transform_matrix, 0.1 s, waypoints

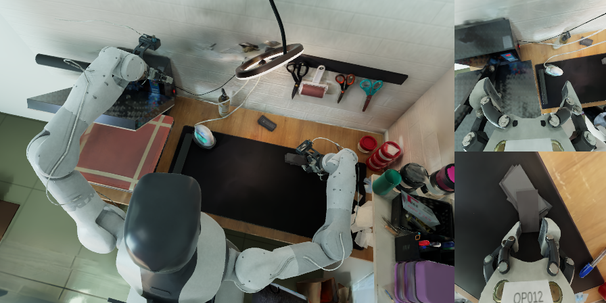R 523 -406 21, 26 37 -89, 82 -57 0, 37. L 561 256 399, 56 -7 -83, -13 -99 0, 126. Camera -55 -176 1234, 41 11 -91, 25 -97 0
right matrix: 0.513 0.819 0.257 0.523 0.729 -0.574 0.373 -0.406 0.453 -0.004 -0.892 0.021; gripper: 0.037
left matrix: 0.820 -0.128 0.559 0.561 -0.107 -0.992 -0.069 0.256 0.563 -0.003 -0.827 0.399; gripper: 0.126

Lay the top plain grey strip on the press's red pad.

right matrix: 0.513 0.818 0.262 0.512 0.729 -0.576 0.371 -0.368 0.454 0.001 -0.891 0.054; gripper: 0.031
